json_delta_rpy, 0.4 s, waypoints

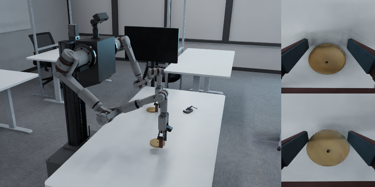R 592 -322 41, 1 0 -100, 1 -100 0, 77. L 402 213 12, -1 -1 -100, 0 -100 1, 77. Camera 954 -1671 865, -33 88 -34, 94 35 0

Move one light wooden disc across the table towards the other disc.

{"right": {"position": {"x": 0.0, "y": 0.1, "z": 0.0}, "grip": 0.85}, "left": {"position": {"x": -11.3, "y": 0.1, "z": -6.4}, "rotation": {"roll": 0.3, "pitch": 0.0, "yaw": 0.0}, "grip": 1.00}}
